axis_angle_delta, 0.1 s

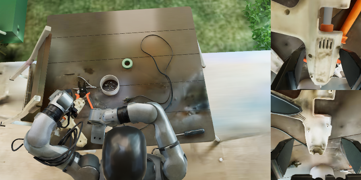R 185 117 69, 1 -1 -100, 19 98 -1, 76. L 234 263 89, -5 9 -99, 65 76 3, 52. Camera 33 -22 976, 31 1 -95, -2 -100 -1

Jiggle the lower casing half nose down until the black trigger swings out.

right position: 0.5 0.0 -1.0; rotation: 0.62 0.55 -0.56 0.7; gripper: 7.6
left position: 0.0 0.0 0.0; rotation: -0.02 0.35 0.94 0.2; gripper: 1.1
